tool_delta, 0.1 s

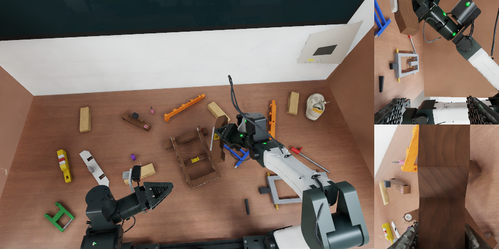R 127 728 359, -59 62 52, 59 77 -25, 28. L -63 613 121, 88 15 45, 17 -99 -1, 54. Camera 865, -1 88 48, 100 1 0

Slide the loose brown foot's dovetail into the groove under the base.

R424463477522491530472 L483494522493487453499
